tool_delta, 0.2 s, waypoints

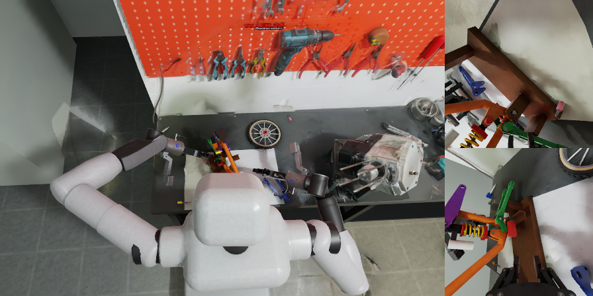R 153 1044 449, -76 52 40, 59 81 7, 23. L -56 1042 519, 75 65 11, -60 61 51, 23. Camera 1152, 1 88 47, 100 -1 0

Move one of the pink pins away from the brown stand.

R491525478492498481501 L505508499498494482501
